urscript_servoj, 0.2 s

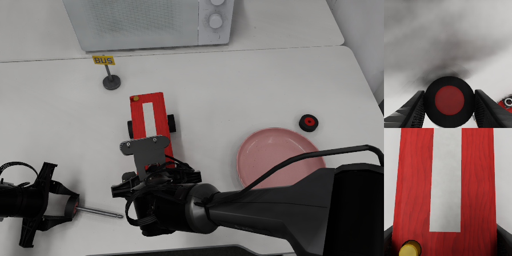R joints 64 107 -61 -50 41 95, 266 -2 92, 55 6 -83, 11 -99 0, 76. L joints 0 101 -26 -76 33 4, 237 197 30, 15 -54 -83, 90 -27 34, 45. Camera 0 -54 693, 53 -4 -85, -7 -100 0
servoj([1.1207, 1.8722, -1.0720, -0.8790, 0.7186, 1.6667]) # right
rq_move(62) # right
servoj([-0.0039, 1.7683, -0.4575, -1.3259, 0.5802, 0.0694]) # left
rq_move(139) # left

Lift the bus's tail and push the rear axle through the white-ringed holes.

servoj([1.0730, 1.8530, -1.1616, -0.6932, 0.7709, 1.4395]) # right
rq_move(75) # right
servoj([-0.0035, 1.6779, -0.4931, -1.1526, 0.6272, -0.1508]) # left
rq_move(163) # left
